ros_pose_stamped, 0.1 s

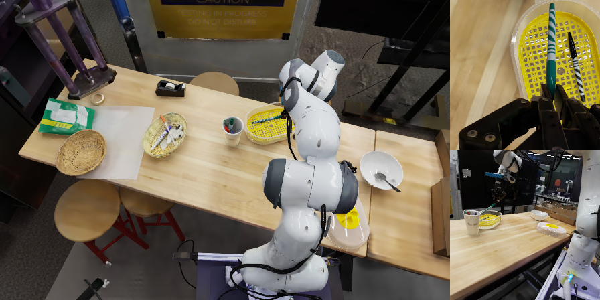R 605 -68 167, 1 30 -95, 100 -2 0, 12. Camera -113 175 1202, 47 0 -88, 0 -100 0
pose: {position: {x: 0.6053, y: -0.0683, z: 0.1666}, orientation: {x: -0.705, y: -0.693, z: -0.109, w: 0.104}}
gripper: {position: 0.0116}

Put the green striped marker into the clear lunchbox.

pose: {position: {x: 0.6236, y: -0.0888, z: 0.1477}, orientation: {x: -0.650, y: -0.732, z: -0.134, w: 0.154}}
gripper: {position: 0.0000}
